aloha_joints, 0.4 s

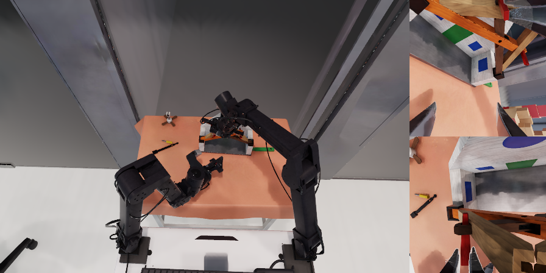R joints 37 119 109 -54 -7 46, 401 8 174, 24 33 -91, -12 -92 -37, 8. L joints -50 107 28 63 -17 -63, 312 0 101, 80 -52 -30, -5 -56 83, 59. Camera -172 36 991, 57 2 -82, 3 -100 0
[-0.879, 1.864, 0.495, 1.104, -0.302, -1.108, 0.72, 0.640, 2.074, 1.906, -0.944, -0.119, 0.808, 0.10]

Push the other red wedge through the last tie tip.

[-0.879, 1.864, 0.495, 1.104, -0.302, -1.108, 0.73, 0.631, 2.099, 1.945, -0.959, -0.118, 0.812, 0.00]
